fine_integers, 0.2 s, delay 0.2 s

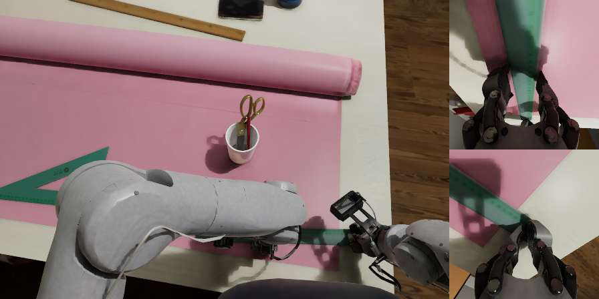R 337 -254 14, 24 21 -95, 64 -76 -1, 7. L 320 -33 15, -1 -1 -100, 100 5 -1, 39. Camera 181 52 855, 39 4 -92, 9 -100 0
33712,-25367,1409,-28110,-10260,-4520,672,31955,-3289,1530,-21657,-22753,184,3907

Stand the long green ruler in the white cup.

33757,-25506,1470,-28110,-10259,-4520,608,32069,-3110,1660,-21657,-22748,147,2566
